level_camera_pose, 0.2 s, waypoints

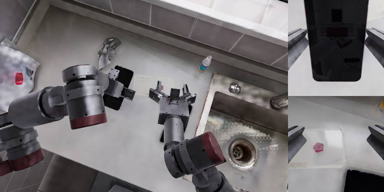R 97 750 228, 9 69 71, 99 1 -13, 76. L -93 736 207, 8 98 19, 93 0 -37, 71. Camera 810, 0 97 24, 100 0 0
R524688307509569571599501487076 L477684302508598519593500463071

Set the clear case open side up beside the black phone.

R527693307508569571599501488040 L476684302507598519593500464058
